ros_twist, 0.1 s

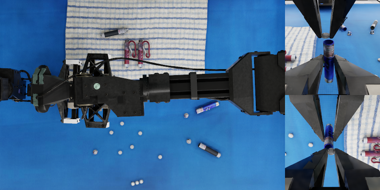R -13 66 111, 1 -5 -100, 100 -4 1, 7. L -16 71 70, -5 -100 -1, -100 5 0, 12. Camera -20 -14 860, 0 -1 -100, -2 -100 1

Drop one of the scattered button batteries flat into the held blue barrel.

right_twist: {linear: {x: 0.000, y: 0.000, z: 0.000}, angular: {x: 0.00, y: 0.00, z: 0.00}}
right_gripper: {position: 0.003}
left_twist: {linear: {x: 0.000, y: 0.000, z: 0.000}, angular: {x: 0.00, y: 0.00, z: 0.00}}
left_gripper: {position: 0.000}
